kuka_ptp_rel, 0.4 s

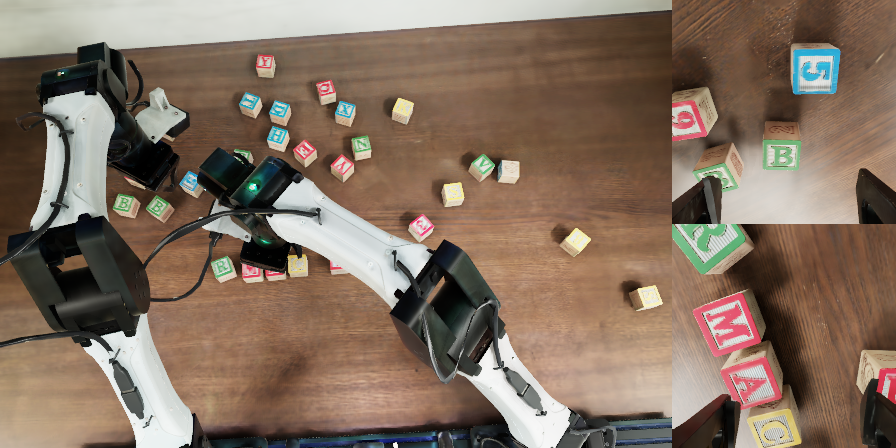R joints 49 136 121 -69 -2 -24, 319 133 70, 5 11 -99, 96 -28 1, 62. L joints 8 130 119 -79 0 42, 435 317 101, -1 0 -100, -52 -85 1, 65. Camera 47 15 902, 34 2 -94, -5 -100 -4

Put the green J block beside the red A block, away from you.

R: PTP_REL {A1 -4.76, A2 0.17, A3 -0.86, A4 -0.43, A5 3.56, A6 10.05}
R: GRIP(58.8)
L: GRIP(65.3)
